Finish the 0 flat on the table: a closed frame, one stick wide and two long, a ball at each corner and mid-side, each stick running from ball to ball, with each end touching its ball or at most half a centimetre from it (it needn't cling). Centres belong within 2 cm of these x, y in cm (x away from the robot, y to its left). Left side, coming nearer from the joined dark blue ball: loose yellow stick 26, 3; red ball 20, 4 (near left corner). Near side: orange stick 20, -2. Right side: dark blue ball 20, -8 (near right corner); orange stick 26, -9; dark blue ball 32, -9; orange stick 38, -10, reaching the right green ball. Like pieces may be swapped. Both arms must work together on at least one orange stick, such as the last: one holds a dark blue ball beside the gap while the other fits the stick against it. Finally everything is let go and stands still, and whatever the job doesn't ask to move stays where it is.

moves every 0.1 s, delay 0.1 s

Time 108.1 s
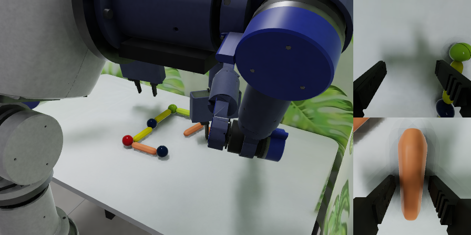C532 R529658475500600499597500523021e528599390 L475642520511597523592499460053e395601464

R500500500500500500492
R500500500500500500492
R500500500500500500492
R500494500
R500488500
R500486500
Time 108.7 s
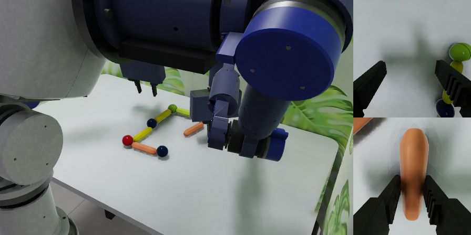C532 R530656475500600499597500523021e528598390 L475642520511597523592499460053e395601464

R500486500
R500491500
R499497501
hold
hold
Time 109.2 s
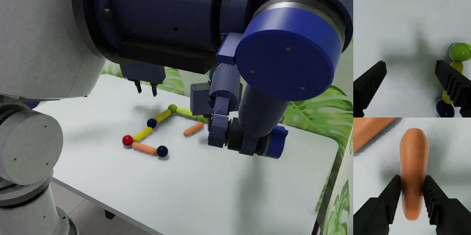C532 R530652475500600499597500523021e528598391 L475642520511597523592499460053e395601464

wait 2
R499500500e500501499
R495499499501503500490e500501498
R490498498501508500490e500502497
R486499497500511500490e500501498
R482498497500513500490e499501498
R479497495500515500490e499502497
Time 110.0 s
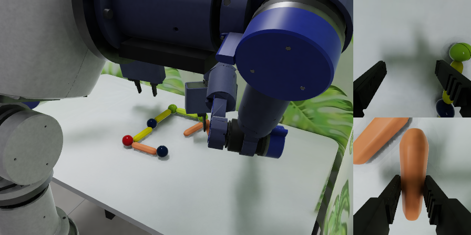C532 R524651474501600500600500506021e527598390 L475642520511597523592499460053e395601464

R477497493500516500490e499503496
R475498492500517500490e499503496
R475498492500517500490e499503496
R475498491500516500490e500503496
R476498490500516500490e500503495
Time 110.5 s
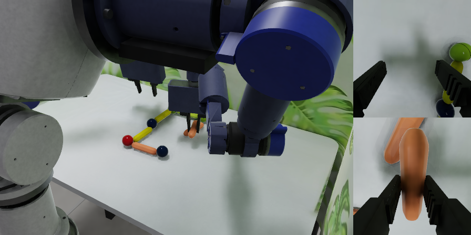C532 R511649470501600500596499473021e527599388 L475642520511597523592499460053e395601464

R478499489500515500490e500503495
R482499490500513501490e500503496
R485500491499511501490e500502497
R489500493499507500490e500501498
R493500496500504500490e500501499
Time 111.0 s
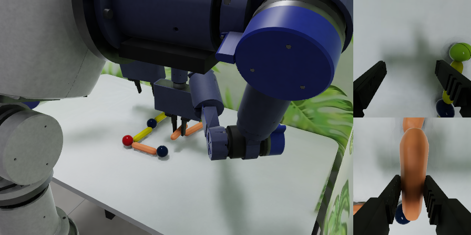C532 R502649465500600499587499451021e527600387 L475642520511597523592499460053e395601464

R497500499e500501499
R500500500
hold
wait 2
R500510499e498502496
R499527497500499500490e495507490
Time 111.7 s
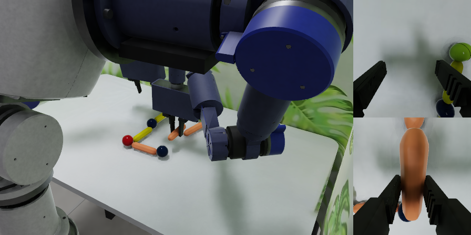C532 R500650465499600500587500450021e526601386 L475642520511597523592499460053e395601464

R498529496e494507489
R499514497e497503495
R500503499
hold
hold
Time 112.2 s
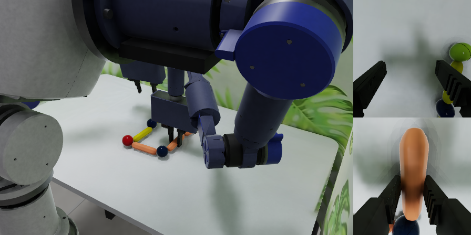C532 R500657464499600500587500451021e525603383 L475642520511597523592499460053e395601464

hold
R499501499
R499502499
R500502499
R499502499
R499502499
R499502499
hold
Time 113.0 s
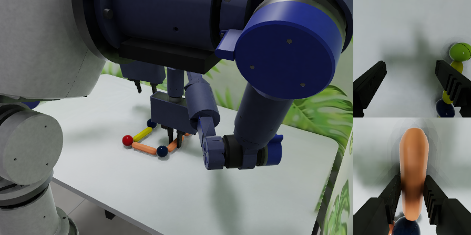C532 R499658464499600500587501451021e525603382 L475642520511597523592499460053e395601464

R499500499
R499499498
R499499498
R498500498
R499501498
hold
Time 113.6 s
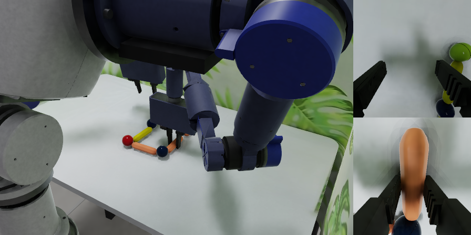C532 R499658463499600500587501451021e525604382 L475642520511597523592499460053e395601464

hold
hold
hold
R500500500500499500520
R500500500500499500520
R500499500500500499511
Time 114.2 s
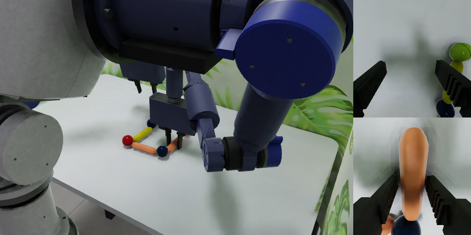C532 R499658463499600500587500451040e525604382 L475642520511597523592499460053e395601464

hold
R500494500
R500488500
R500486501
R500486501
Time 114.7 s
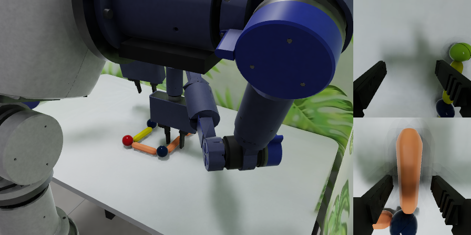C532 R499655462501600499587499451040e525603382 L475642520511597523592499460053e395601464

R500490501
R500497500
hold
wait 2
R504500506500501500500e503497505
R514500521500505500500e509489516
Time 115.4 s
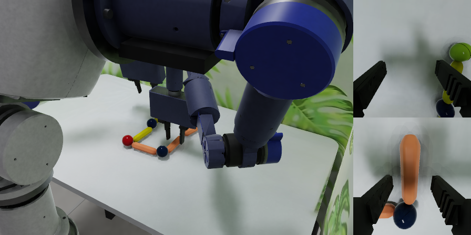C532 R500652463501600500587499451040e526600386 L475642520511597523592499460053e395601464

R526499536500510499500e515480529
R533496545500513499500e518472536
R534493545500514500500e518469535
R528491537501512501500e515471529
R518492523501507500500e509481518
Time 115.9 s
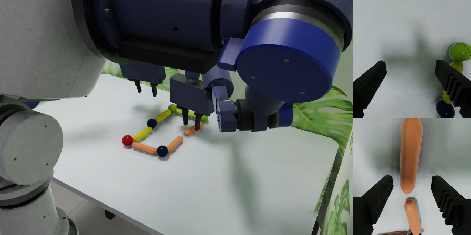C532 R515651484500600500574500433040e533590399 L475642520511597523592499460053e395601464

R507496509e503492507
R501499502
hold
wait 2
R500509500e500501500
R500525500e499502498
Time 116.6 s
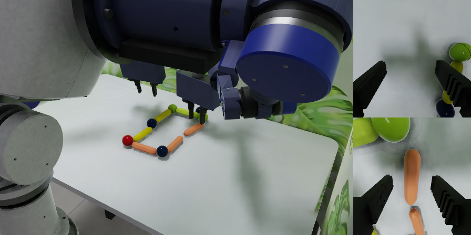C532 R517651487501600500572499431040e534587402 L475642520511597523592499460053e395601464

R500527500500501500500e498502498
R499513499e499501499
R500502500
hold
hold
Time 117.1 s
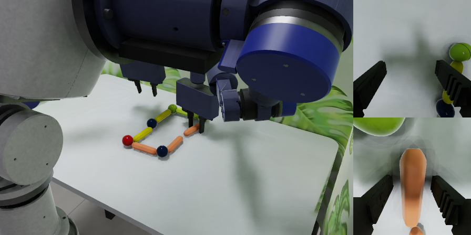C532 R516658487500600500572499430040e534587401 L475642520511597523592499460053e395601464

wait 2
R500500500500500500473
R500500500500500500473
R500500500500500500485
R500500500500500500492
R500500500500500500492
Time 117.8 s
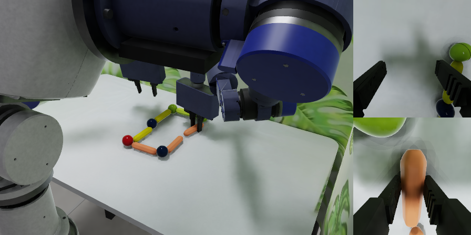C532 R516658487500600500572499430021e534587402 L475642520511597523592499460053e395601464

R500500500500500500492
R500494500
R500488500
R500486500
R500486500
R500492500
R500498500
